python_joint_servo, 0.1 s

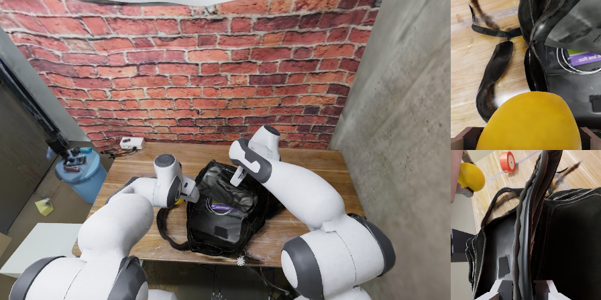R joints 28 1 -13 -123 29 119 -21, 495 -47 317, -14 41 -90, 89 -35 -29, 15. L joints 2 -14 -7 -151 -3 138 57, 420 209 250, 3 -1 -100, -27 -96 0, 65. Camera -47 -3 1146, 64 1 -77, 3 -100 1
right.servo_j([0.497, 0.019, -0.232, -2.148, 0.512, 2.076, -0.370])
right.gripper.move(0.015)
left.servo_j([0.028, -0.247, -0.126, -2.628, -0.053, 2.415, 0.999])
left.gripper.move(0.065)

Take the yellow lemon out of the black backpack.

right.gripper.move(0.014)
left.servo_j([0.059, -0.274, -0.077, -2.603, -0.031, 2.336, 1.088])
left.gripper.move(0.061)
